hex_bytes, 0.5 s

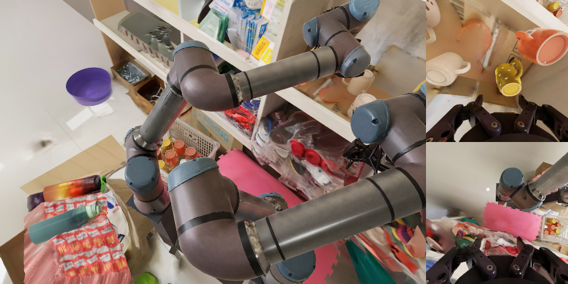R 420 646 339, -1 100 0, -88 0 48, 88. L 457 627 870, 15 83 54, -92 -9 39, 88. Camera 1723, 0 82 57, 100 0 0

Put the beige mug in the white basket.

8008008008008008000008CE3E177CB4690CD02000
